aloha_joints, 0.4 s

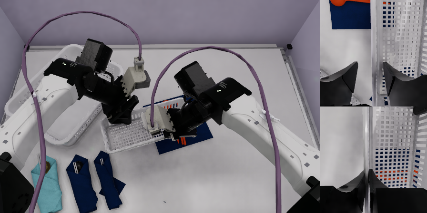R joints 32 99 89 -60 -35 -70, 281 -36 172, -9 63 -77, 95 28 12, 3. L joints -23 106 98 -59 32 41, 357 82 170, 9 -62 -78, -94 -30 14, 46. Camera 6 0 813, 50 -2 -87, -2 -100 1
[-0.408, 1.859, 1.712, -1.023, 0.565, 0.718, 0.53, 0.559, 1.731, 1.553, -1.050, -0.619, -1.224, 0.03]

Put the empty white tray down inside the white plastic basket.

[-0.410, 1.865, 1.718, -1.038, 0.566, 0.722, 0.53, 0.559, 1.731, 1.553, -1.050, -0.619, -1.224, 0.00]
